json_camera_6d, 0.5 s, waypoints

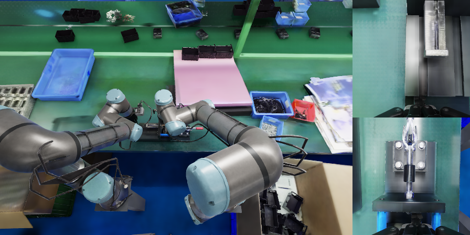R -55 64 1052, -1 49 87, 1 87 -49, 0. L -236 49 1117, 14 48 86, 0 87 -49, 0. Camera 1039, 0 -49 -87
{"right": {"position": [-0.055, 0.064, 1.052], "rotation": [1.000, -0.007, 0.010, 0.011, 0.873, -0.488], "gripper": 0.000}, "left": {"position": [-0.236, 0.049, 1.117], "rotation": [0.990, -0.072, -0.123, 0.003, 0.873, -0.487], "gripper": 0.000}}

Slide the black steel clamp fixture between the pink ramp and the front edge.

{"right": {"position": [-0.047, 0.067, 1.055], "rotation": [1.000, -0.006, 0.001, 0.005, 0.872, -0.489], "gripper": 0.000}, "left": {"position": [-0.234, 0.050, 1.117], "rotation": [0.989, -0.074, -0.126, 0.003, 0.872, -0.489], "gripper": 0.000}}
